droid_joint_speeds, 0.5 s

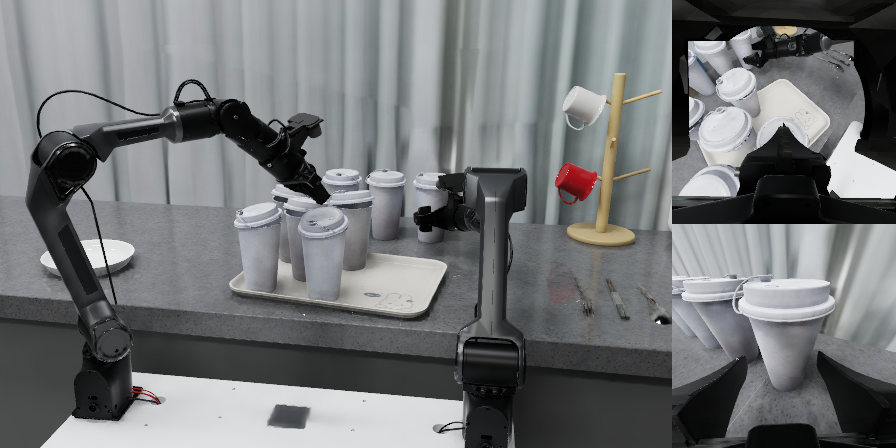R joints 2 122 -85 -63 -34 55, 593 -198 68, 84 49 -24, 51 -86 -1, 89. L joints -49 76 -75 -6 42 4, 243 -1 201, 47 -57 -68, -77 -64 1, 0. Camera -910 -228 513, 94 16 -30, 17 -99 0

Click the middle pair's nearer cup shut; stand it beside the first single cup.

[-0.17, -0.81, 0.67, -0.32, -0.01, 0.31, 0.10, 0.00, 0.00, 0.00, 0.00, 0.00, 0.00, 1.00]
